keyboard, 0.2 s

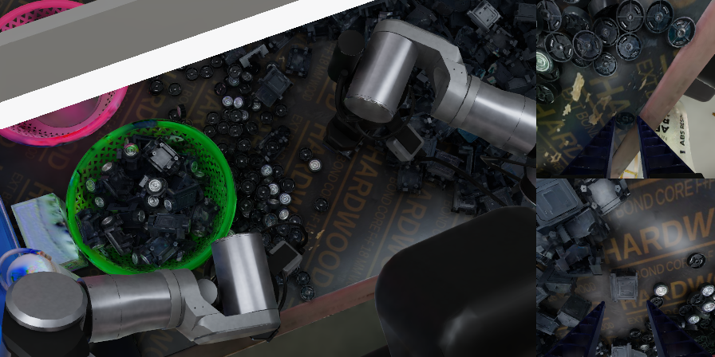R 129 1149 405, -1 100 0, -63 0 -78, 54. L -38 1192 118, 0 100 2, 73 1 -68, 29. Camera 1211, 0 96 28, 100 0 0

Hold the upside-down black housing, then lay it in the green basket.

R> w1 L> a1 i4 l4 x1
